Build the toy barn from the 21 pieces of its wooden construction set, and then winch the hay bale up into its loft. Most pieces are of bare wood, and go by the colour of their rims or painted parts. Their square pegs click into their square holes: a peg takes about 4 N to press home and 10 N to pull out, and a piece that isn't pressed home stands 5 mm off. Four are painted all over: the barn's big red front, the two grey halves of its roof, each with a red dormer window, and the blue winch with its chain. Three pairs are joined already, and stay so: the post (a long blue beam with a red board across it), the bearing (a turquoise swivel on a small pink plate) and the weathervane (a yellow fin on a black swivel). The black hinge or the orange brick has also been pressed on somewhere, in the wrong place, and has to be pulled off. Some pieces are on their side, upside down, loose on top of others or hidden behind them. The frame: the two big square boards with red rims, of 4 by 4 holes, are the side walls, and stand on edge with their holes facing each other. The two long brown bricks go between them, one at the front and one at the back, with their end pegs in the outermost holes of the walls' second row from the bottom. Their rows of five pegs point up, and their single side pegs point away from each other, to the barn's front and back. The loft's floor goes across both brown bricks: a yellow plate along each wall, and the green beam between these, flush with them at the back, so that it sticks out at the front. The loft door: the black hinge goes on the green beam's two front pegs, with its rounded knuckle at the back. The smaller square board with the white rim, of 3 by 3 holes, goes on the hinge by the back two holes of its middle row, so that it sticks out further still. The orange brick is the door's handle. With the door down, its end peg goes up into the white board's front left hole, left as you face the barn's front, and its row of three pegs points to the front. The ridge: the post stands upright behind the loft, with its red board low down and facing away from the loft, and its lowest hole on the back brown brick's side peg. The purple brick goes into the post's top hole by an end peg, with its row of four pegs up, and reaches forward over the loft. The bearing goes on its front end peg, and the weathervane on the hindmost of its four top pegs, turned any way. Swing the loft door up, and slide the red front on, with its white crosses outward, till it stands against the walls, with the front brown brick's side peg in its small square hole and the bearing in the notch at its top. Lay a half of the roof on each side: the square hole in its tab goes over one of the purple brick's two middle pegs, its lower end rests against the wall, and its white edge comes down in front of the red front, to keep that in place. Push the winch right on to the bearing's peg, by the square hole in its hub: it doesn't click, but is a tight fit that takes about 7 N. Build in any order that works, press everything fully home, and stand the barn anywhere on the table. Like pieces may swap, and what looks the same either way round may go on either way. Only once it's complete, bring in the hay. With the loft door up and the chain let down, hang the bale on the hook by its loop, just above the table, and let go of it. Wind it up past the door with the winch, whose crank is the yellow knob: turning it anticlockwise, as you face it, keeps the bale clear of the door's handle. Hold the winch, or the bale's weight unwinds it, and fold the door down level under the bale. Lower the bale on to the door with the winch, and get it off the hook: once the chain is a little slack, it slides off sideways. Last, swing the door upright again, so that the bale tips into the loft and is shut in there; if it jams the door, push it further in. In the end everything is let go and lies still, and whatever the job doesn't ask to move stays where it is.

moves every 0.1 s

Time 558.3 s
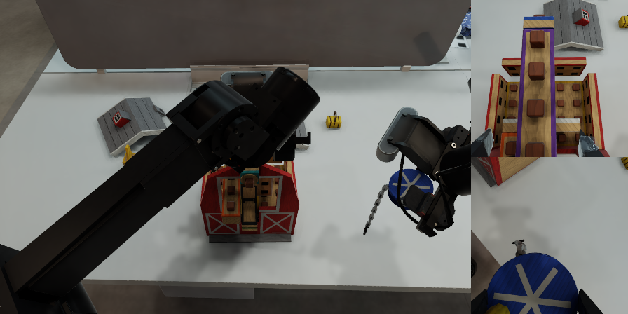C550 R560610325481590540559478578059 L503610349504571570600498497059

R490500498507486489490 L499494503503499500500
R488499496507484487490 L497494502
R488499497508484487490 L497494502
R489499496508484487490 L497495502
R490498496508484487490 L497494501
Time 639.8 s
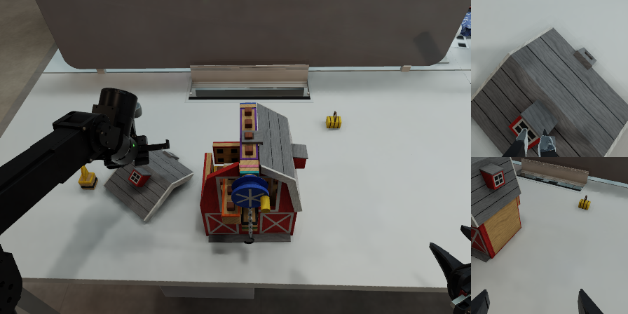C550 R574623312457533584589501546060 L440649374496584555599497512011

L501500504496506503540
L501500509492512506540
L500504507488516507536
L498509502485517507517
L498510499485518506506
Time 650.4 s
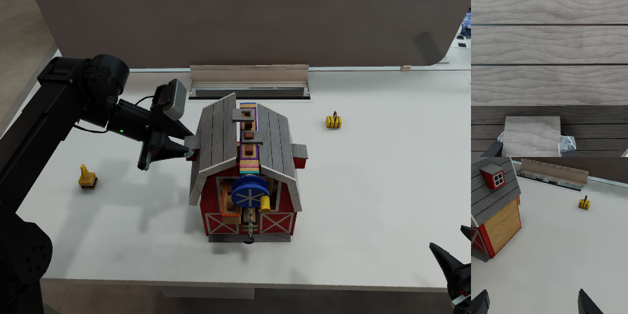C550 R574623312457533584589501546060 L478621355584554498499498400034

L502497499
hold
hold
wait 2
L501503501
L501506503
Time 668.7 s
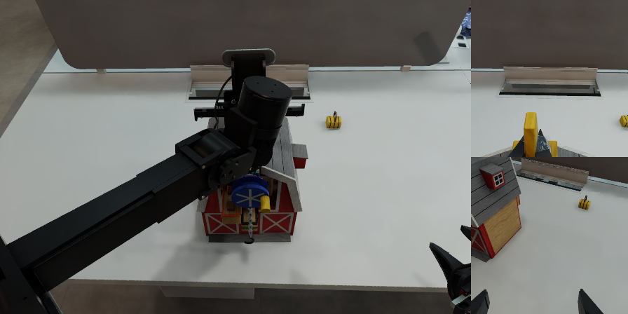C550 R574623312457533584589501546060 L503602374503524597600499497005

L501502500
L500502500
hold
hold
hold
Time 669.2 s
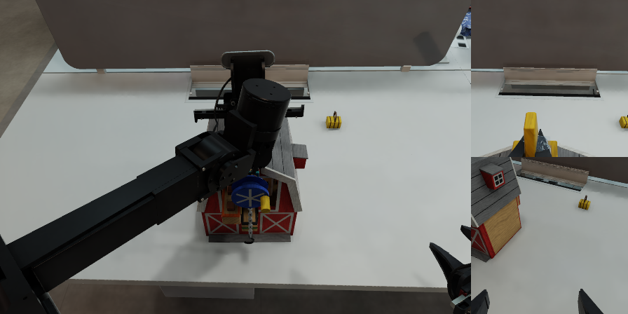C550 R574623312457533584589501546060 L503602374503523597600498497005

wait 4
L500509499498501503495
L500516499497501504495
L500517499496501505495
L500520499495501506496
L499523498494501507495
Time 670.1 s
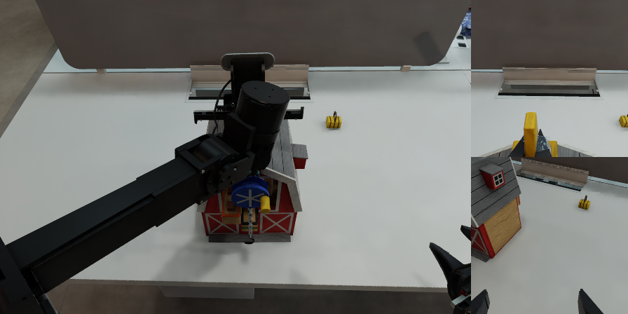C550 R574623312457533584589501546060 L503603374504523597600499496005

L499526498493501507496
L499526498493500507495
L499528498492500508495
L498531497491500509495
L497534497491500510496
L497533497491500510496
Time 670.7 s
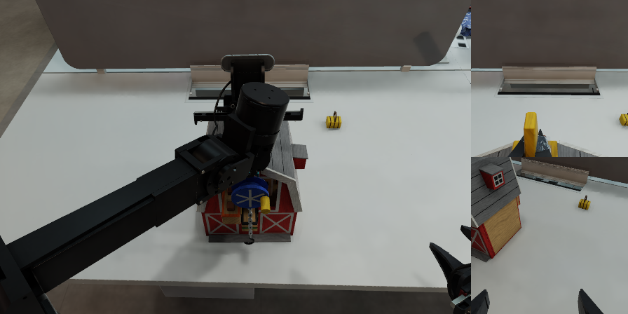C550 R574623312457533584589501546060 L503604374504523597600499496005

L498532498491500509496
L498532498491500509495
L498532497491500509496
L498532497491500509496
L498532498491500509496
L498532498491500509496
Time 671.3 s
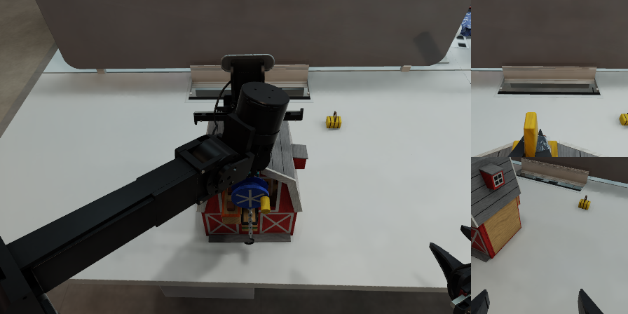C550 R574623312457533584589501546060 L503604374504523597600499496005

L498532498491500509496
L498532497492500510496
L498532497492501509496
L498532498491501510496
L498532497491500510495
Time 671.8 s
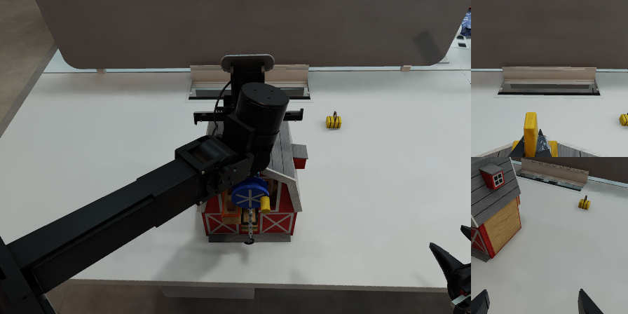C550 R574623312457533584589501546060 L503604374504523597600499496005

L499514499496500504495
L499496501501499499496
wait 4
R500501499499500500494 L500500501500499500540
R499501498499500501494 L500500501500500500540
R505499509498502499500 L498496491500500500540
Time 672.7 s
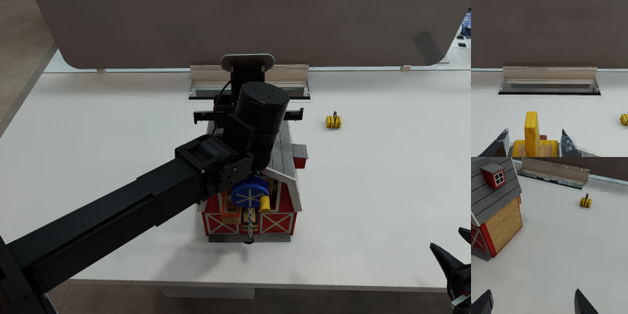C550 R574623312456533584589502546055 L503604374504523597600499496043

R512496521497503498500 L497492481500500500524
R519495531497505496500 L490487476500500500511
R520496535497505496500 L483484477500500500500
R519496534498505496500 L480486480499501500500
R517497535499505496500 L475488484498501501500
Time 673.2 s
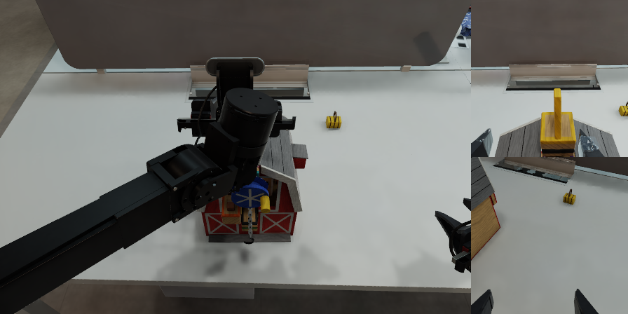C550 R582623326462540583591501541055 L497598364505524597600500494060

R515498536500506496500 L473490486
R515498537500506496500 L471490487498502502500
R511497525500505497500 L482494492498502502500
R510498526501505498500 L481497493498502502500
R509500533501505498500 L475501492496503503500
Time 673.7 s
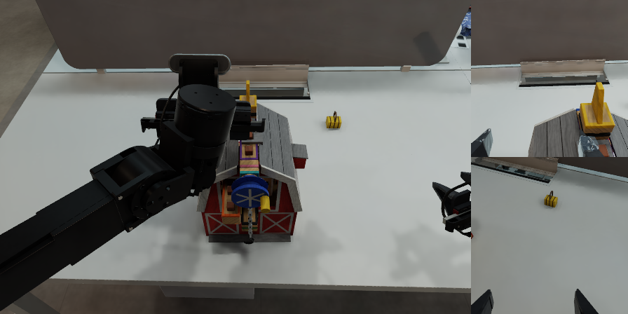C550 R586624340468543584594499535055 L485594359506527596600502493060

R510502539501506497500 L468499491496503503500
R508499526501504498500 L479498494498503501500
R507499526501504498500 L481506497497504502500
R505501532502505498500 L476512499495505503500
R505504538502506498500 L469511499495505503500
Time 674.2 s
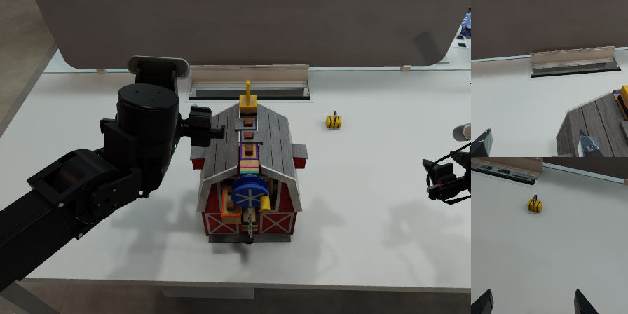C550 R588628355474545585595497530055 L472596357509533594599505489060

R505501526502505498500 L481506498497504502500
R503501526503505498500 L483509497497505502500
R501503532503505499500 L479513496496506502500
R501506538503506499500 L471514496496506502500
R502502526503505499500 L483509497497505501500
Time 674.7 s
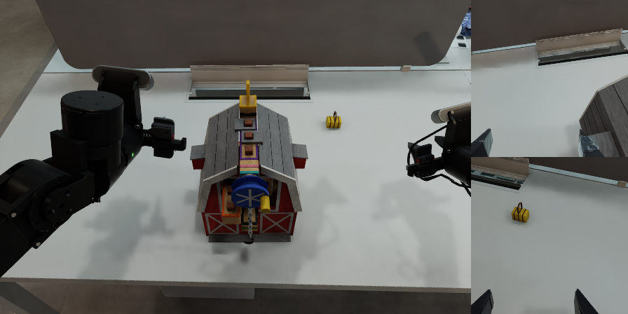C550 R588632369480545587597496525055 L459600356512538592598507484060

R500502525503505499500 L485510494497505501500
R497505531504506499500 L480513491496506501500
R495509536504506499500 L473515489496506501500
R499504524503505499500 L484510493498505501500
R498503523504505499500 L487511490498507500500
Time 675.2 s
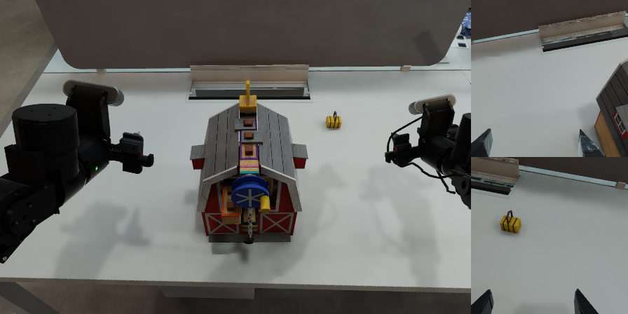C550 R586638381485544589598495519055 L449606352517543588597507477060

R494507529505506500500 L483513486497507500500
R490512533504506500500 L477514484497507499500
R495505522504505500500 L487510489498506499500
R495504520505506500500 L490511487499507499500
R491508525505506501500 L488513482499508499500
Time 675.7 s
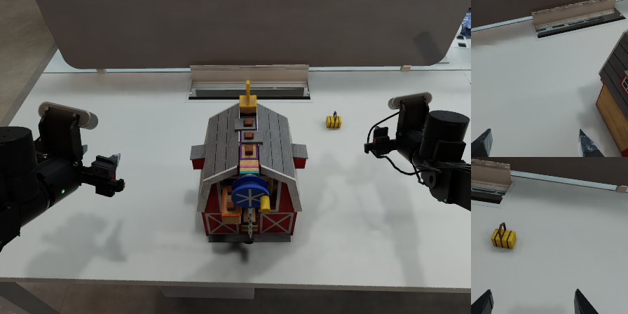C550 R581645392491541591599495512055 L440611345525546585595505470060

R487515528505506501500 L483515478499508498500
R491507519504504501500 L491510485499506498500
R492506517505505501500 L494511483500507498500
R488509521506506501500 L492512478502508497500
R485518523506507501500 L489514474502508496500
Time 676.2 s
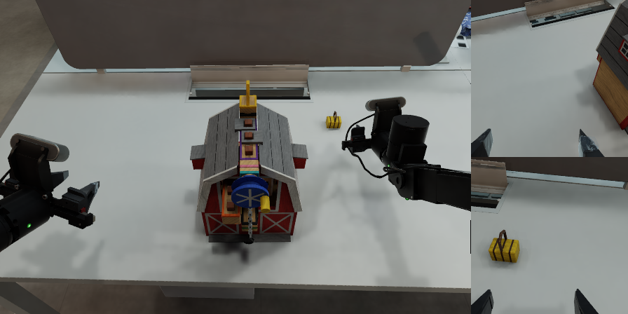C550 R574655402496537593600496506055 L432617335532545583593502463060

R488510515504505501500 L496509483501507497500
R490507514505506502500 L499509481503507497500
R488508516507506502500 L498510476504508496500
R488515515506506502500 L498509476505508496500
R487512512505504502500 L500508480504507496500
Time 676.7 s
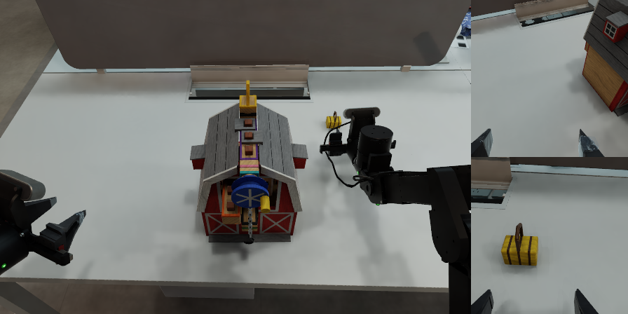C550 R567665408499534594600498501055 L429621325540539583590499457060

R492504512505504502500 L502507483504506496500
R496501511505505501500 L503505486504506497500
R497501508504504501500 L504504488504505497500
R497501506503503501500 L504503490504504497500
R498499506503503501500 L504503492503504498500
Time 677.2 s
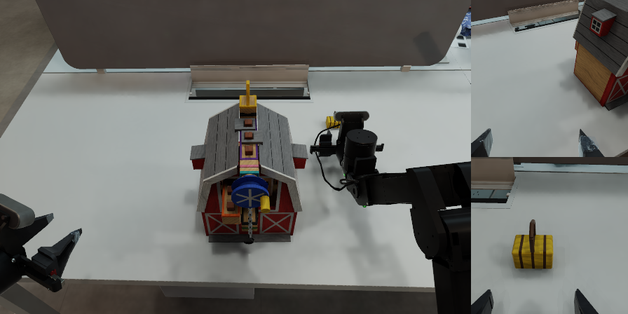C550 R563669411502531595600500498055 L429623319545533583588498453060

R499498506503503501500 L503501493503504498500
R499499506503502501500 L503502493503504498500
R498499506503502501500 L504503493502504497500
R499498505503502500500 L504502494502503498500
R499496503503502500500 L504501496501503498500
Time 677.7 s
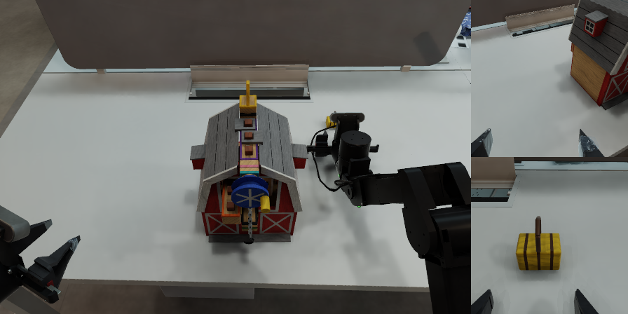C550 R562671413502530595600500497055 L429624316547529583587499451060

R501494502502502500500 L503501498501503498500
R502493502502502500500 L503501499
R502494502 L503500499
R502494501 L503500499
R502494501 L503500499
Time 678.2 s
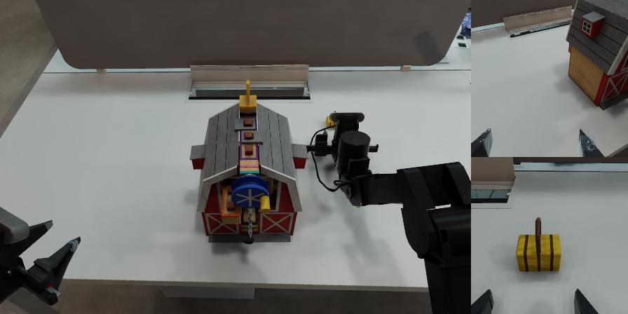C550 R562671413503529595600500496055 L429624316548529583587498450060

R502495501 L502500499
R501495501
R500496501
R500497501
R500498500
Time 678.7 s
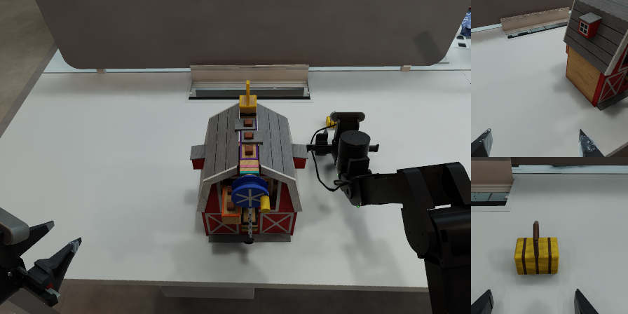C550 R562670414504529596600500496055 L429624316549528582586498449060

hold
hold
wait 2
R500497502
R501495503501500500500
R501494504
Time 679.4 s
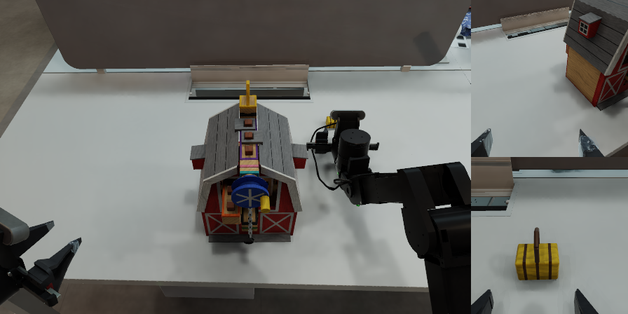C550 R562669414504527596600501496055 L429624316549528582586498449060

R501496502
hold
R501502500
R501502500
R501502500
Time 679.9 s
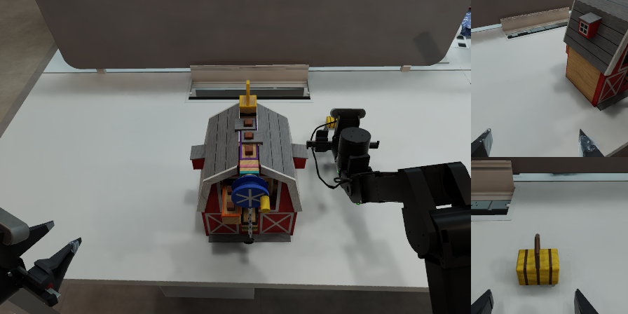C550 R562668415504527596600501496055 L429624316549528582586498449060

hold
hold
hold
R501503510501500499500
R502505518
R502510518
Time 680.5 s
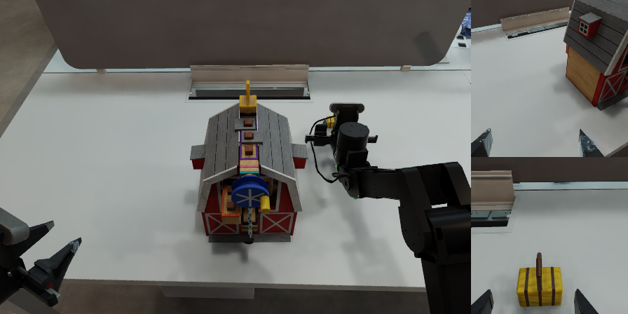C550 R562667419504524597600501495055 L429624316549528582586498449060

R503513509
R502511507
R500509508
R500509508
R500510507
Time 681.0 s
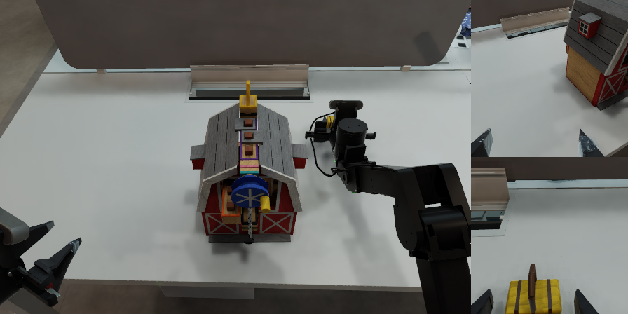C550 R563668424505525597600501494055 L429624316549528582586498449060

R500509507499499500500
R500509506
R500509506
R499508505
R499508502
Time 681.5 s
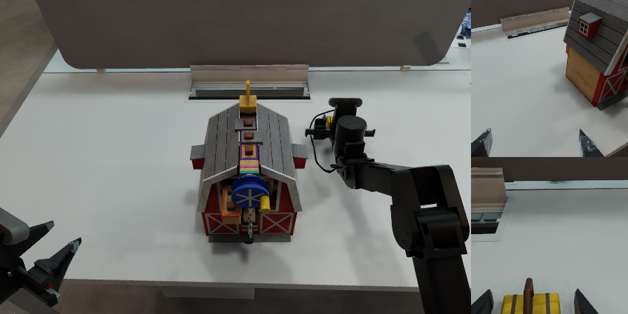C550 R563669427505525597600501495055 L429624316549528582586498449060

R499508500
R499507499
R499506499
R499506499
R499506499
R500504500
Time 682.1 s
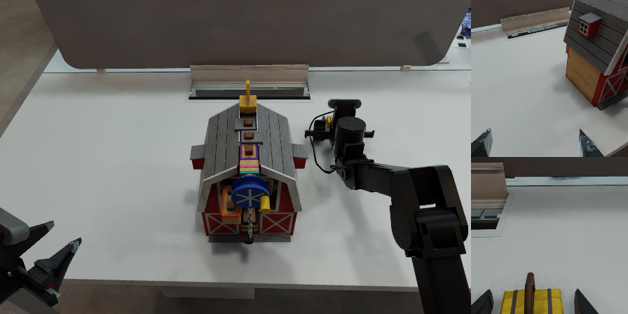C550 R563671427504526597600501495055 L429624316549528582586498449060

hold
hold
hold
R499500500500499500460
R500500500500499500460
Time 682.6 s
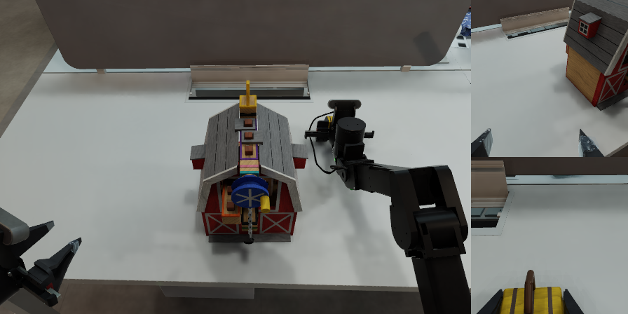C550 R563671427504526596600501496038 L429624316549528582586498449060

R500500500500500500461
R500500500500500500463
R500500500500500500463
R500500500500500500464
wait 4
R500486499
R499473498
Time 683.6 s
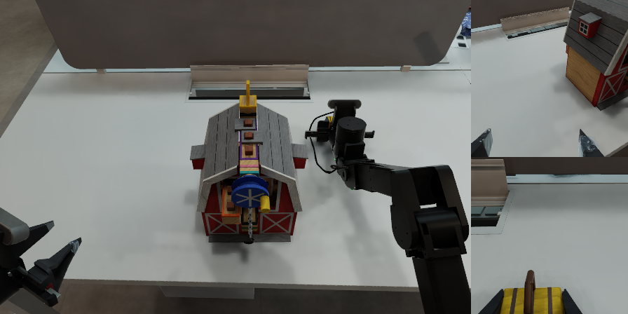C550 R563671426504528596600500496038 L429624316549528582586498449060

R497456493
R495441489
R494438482
R492441476501500501490
R492446470
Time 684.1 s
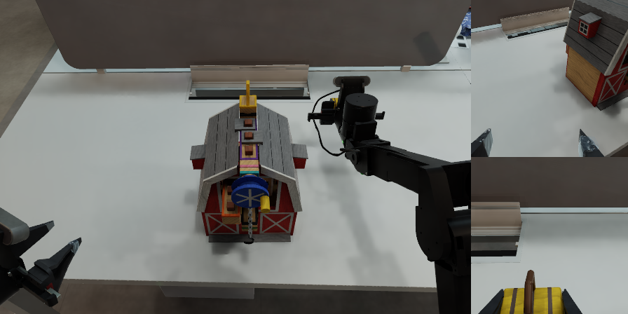C550 R561646419502528596600500498038 L429624316549528582586498449060

R495448467500501501490
R496451463
R497453460500501501490
R497457457499501501490
R498460455
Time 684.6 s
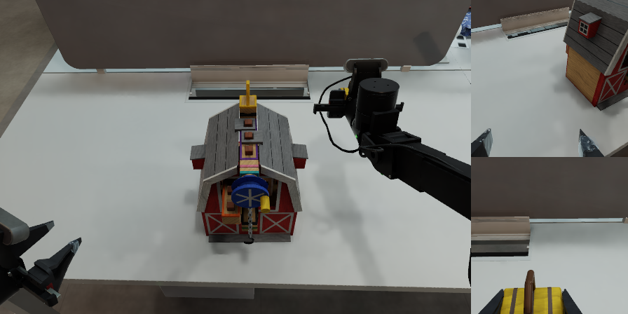C550 R558625400502529596600501498038 L429624316549528582586498449060

R497470459499501501490
R495478463
R494482465499501502490
R496488479
R492490481499502502490
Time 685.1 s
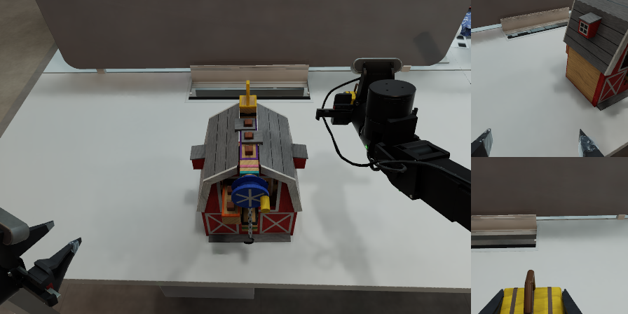C550 R555615385502531595600503498038 L429624316549528582586498449060

R485493474498502501490
R479490468498501502490
R488491480
R490495481499502501490
R486496474498502501490
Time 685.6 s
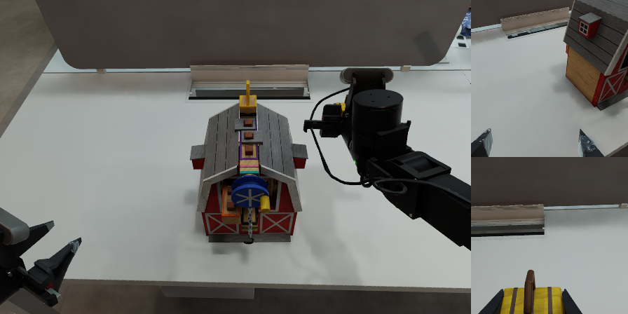C550 R547613373501534594600504497038 L429624316549528582586498449060

R480493468498501502490
R488493480
R492496479499503501490
R490496472498503500490
R486493465
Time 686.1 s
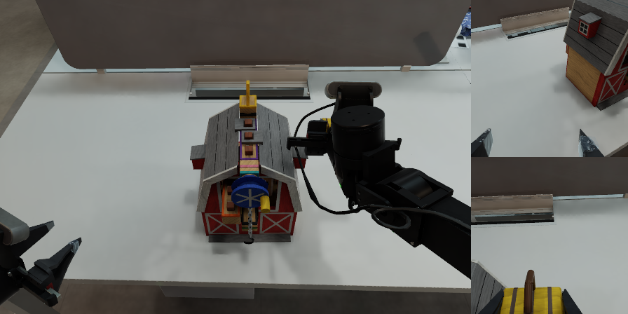C550 R538611360501537593600505497038 L429624316549528582586498449060

R493495478499502501490
R496498478
R494498471499502500490
R491495464
R497497477
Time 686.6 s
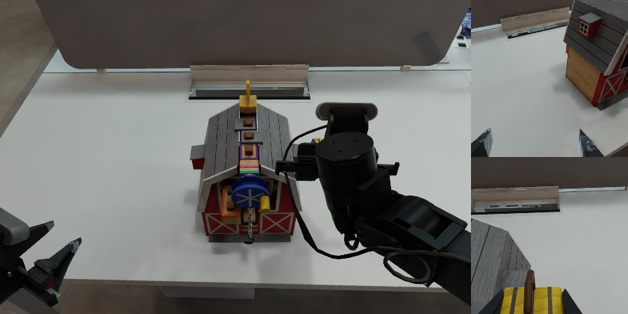C550 R533609347500538592600505498038 L429624316549528582586498449060

R498502477499503499490
R496506470499503499490
R494507464
R499503478
R501505478502503499490
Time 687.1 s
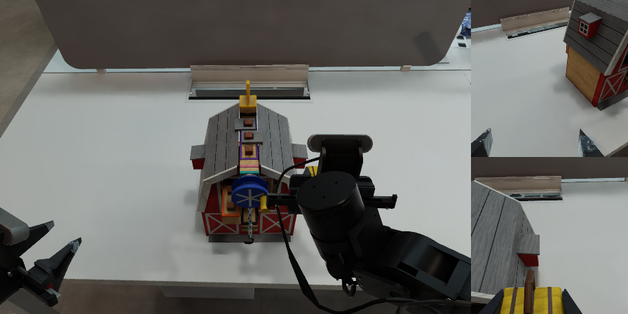C550 R529612334500539592600504498038 L429624316549528582586498449060

R499509471503502498490
R497510465503501498490
R501505479502502499490
R501507480503503499490
R498511473505502499490
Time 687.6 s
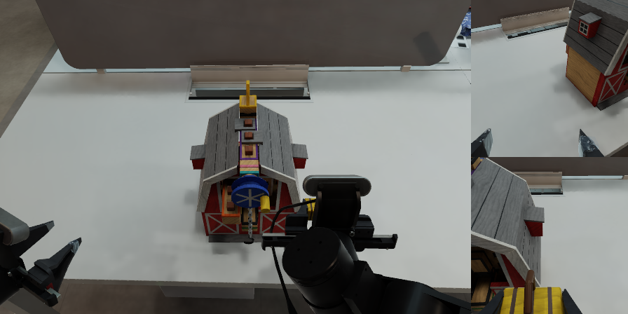C550 R526616321500536593600502500038 L429624316549528582586498449060

R496515467506501498490
R501507481505502499490
R493510494504503500490
R482515500504503500490
R474522500504501500490
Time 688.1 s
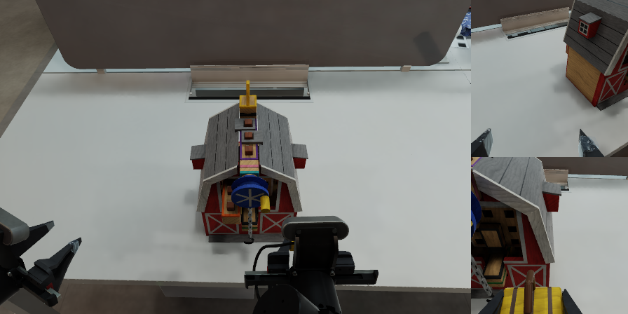C550 R519625314499532595600499501038 L429624316549528582586498449060

R486511501504502501490
R487511503504502502490
R483516506504503501490
R477524506503502500490
R487513504502502501490
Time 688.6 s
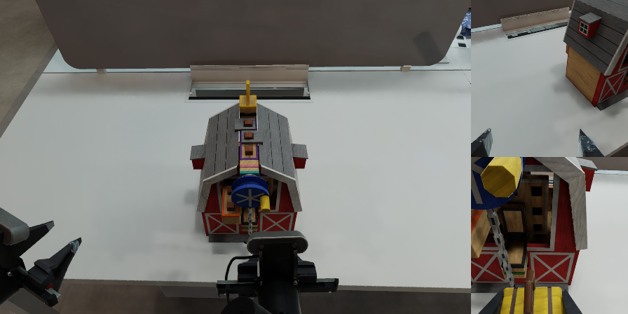C550 R510635316499531595600499502038 L429624316549528582586498449060

R488513503503502502490
R484519504503502502490
R481528504
R489515503503502501490
R490515502503502502490
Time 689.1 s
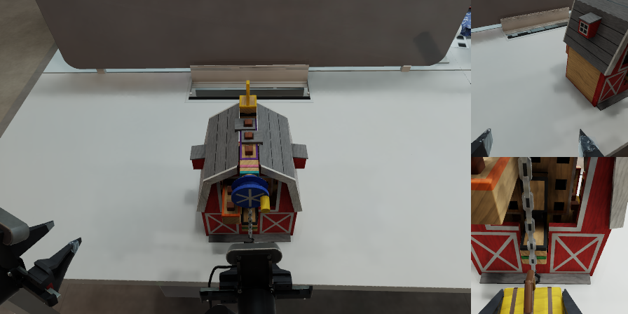C550 R502646318498530595600500502038 L429624316549528582586498449060

R489522502503502501490
R487531501
R493517501503502501490
R494516505503502502490
R495519508504502502490
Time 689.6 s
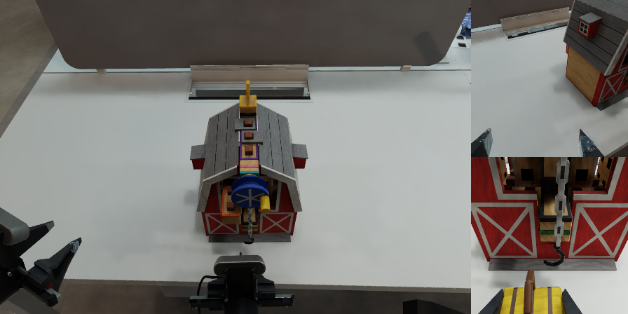C550 R496658318498529596600501502038 L429624316549528582586498449060

R495524509
R496518508
R498509510
R500503513
R500501513
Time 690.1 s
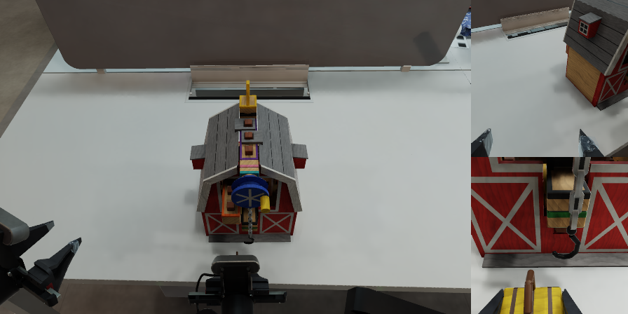C550 R495665323498527596600501501038 L429624316549528582586498449060

R500501510
R501500509
R501500508
R500501507
R501501507
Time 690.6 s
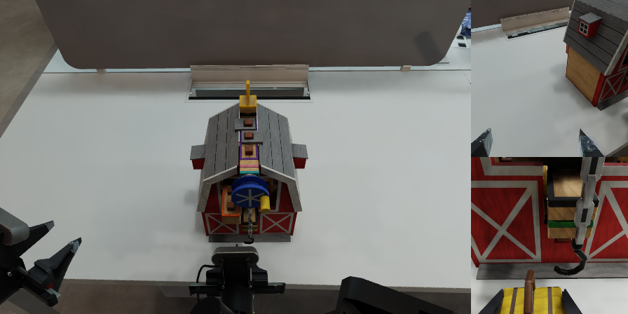C550 R495666327498527596600501501038 L429624316549528582586498449060

R501501506
R501500503
hold
hold
hold
hold
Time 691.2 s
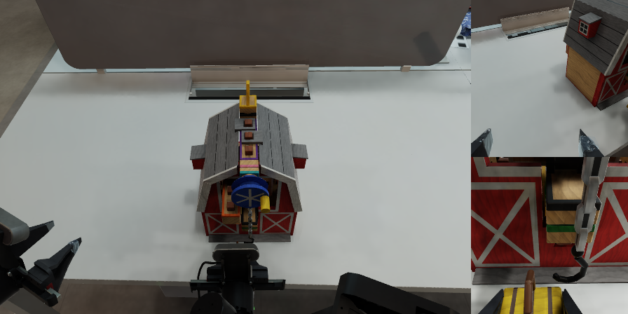C550 R495666329498527596600501501038 L429624316549528582586498449060

R502499506
R503499511502501499490
R506499509
R509499505
R511500501
